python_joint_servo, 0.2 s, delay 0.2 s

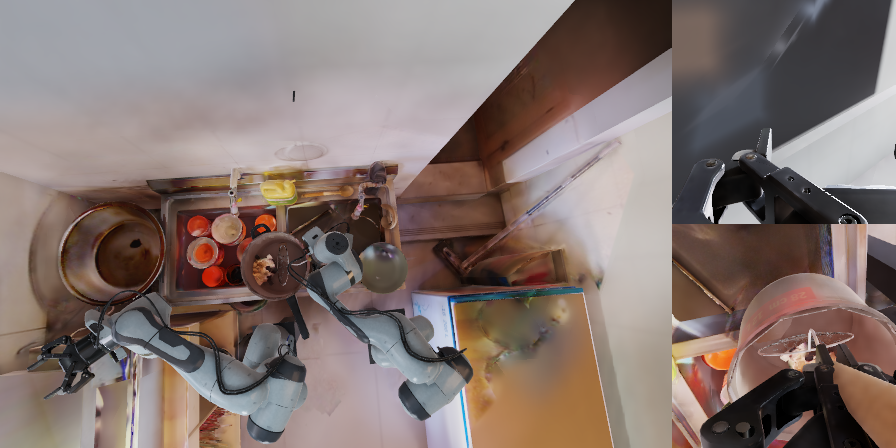R joints 24 -23 10 -135 19 118 -52, 342 31 330, -5 24 -97, -97 22 11, 11. L joints 66 -36 -7 -139 112 113 -110, 78 767 674, -52 81 29, -83 -56 7, 87. Camera 267 -11 1568, 16 -5 -99, -11 -99 3
right.servo_j([0.423, -0.397, 0.169, -2.361, 0.328, 2.052, -0.914])
right.gripper.move(0.011)
left.servo_j([1.156, -0.621, -0.121, -2.426, 1.947, 1.971, -1.922])
left.gripper.move(0.087)

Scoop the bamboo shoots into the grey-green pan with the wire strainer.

right.servo_j([0.431, -0.454, 0.129, -2.484, 0.398, 2.136, -0.995])
right.gripper.move(0.000)
left.gripper.move(0.088)
